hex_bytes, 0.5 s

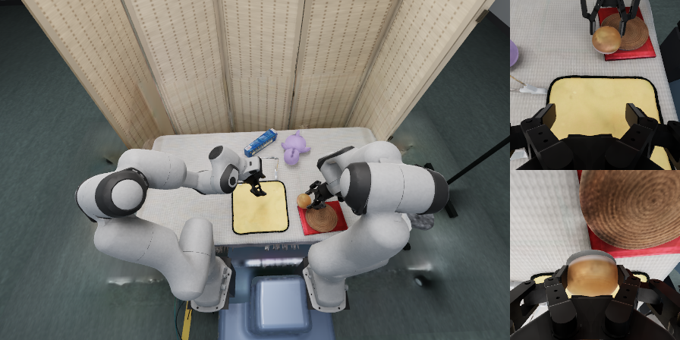R 250 1066 493, -56 83 -2, 2 -1 -100, 59. L 29 973 527, 57 82 1, 3 -1 -100, 85. Camera 1135, -1 85 53, 100 1 0

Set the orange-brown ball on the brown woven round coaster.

A4E9A56F3800800800C647797FE64F8147F07F9016
